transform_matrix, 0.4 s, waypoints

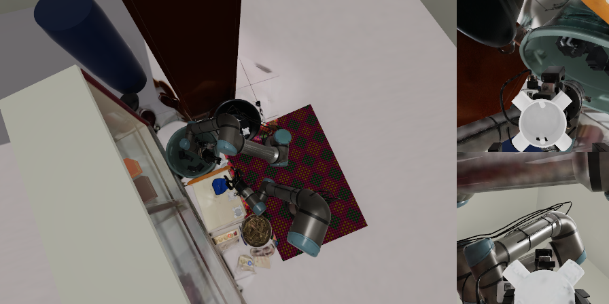R 454 -205 381, -57 69 45, 56 -7 82, 51. L 429 -133 416, 36 -88 -31, 75 47 -47, 76. Camera 450 -31 1459, -6 -21 -98, -95 30 -1
right matrix: -0.601 0.564 -0.566 0.454 -0.720 -0.073 0.690 -0.205 0.348 0.822 0.450 0.381; gripper: 0.051
left matrix: -0.562 0.746 0.359 0.429 0.061 0.470 -0.881 -0.133 -0.825 -0.473 -0.309 0.416; gripper: 0.076

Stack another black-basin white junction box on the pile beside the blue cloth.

right matrix: -0.600 0.565 -0.567 0.454 -0.721 -0.074 0.689 -0.205 0.348 0.822 0.451 0.381; gripper: 0.011
left matrix: -0.561 0.754 0.343 0.447 0.057 0.448 -0.892 -0.193 -0.826 -0.481 -0.294 0.386
